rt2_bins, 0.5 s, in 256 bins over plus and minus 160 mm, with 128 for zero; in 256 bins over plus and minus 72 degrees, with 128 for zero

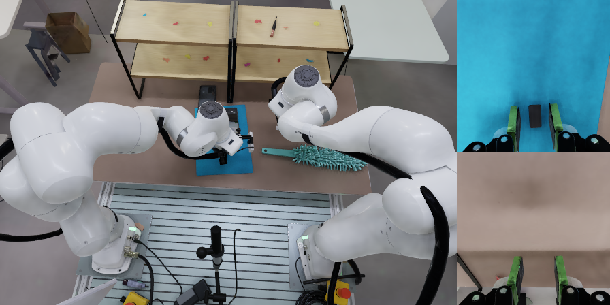R 465 -232 117, 28 0 -96, -1 100 0, 36. L 295 -6 15, 1 -12 -99, -99 -16 0, 33. Camera -170 -28 1041, 43 0 -90, 4 -100 2

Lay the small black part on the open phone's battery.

0 128 128 128 128 128 128 149 128 128 128 128 128 128 255
